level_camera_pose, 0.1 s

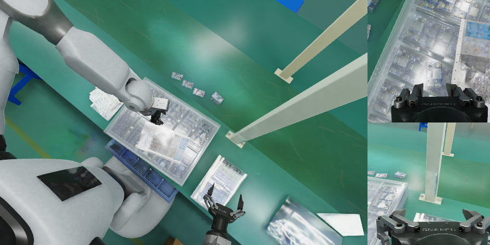R 163 770 -88, 34 58 74, 92 -4 -39, 102. L -94 899 208, 21 98 -4, -19 0 -98, 43. Camera 1009, 0 98 21, 100 0 0
R541692228534558574592496461102 L477725302521598496481500402043

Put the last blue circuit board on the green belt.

L477725302521598496480500402043
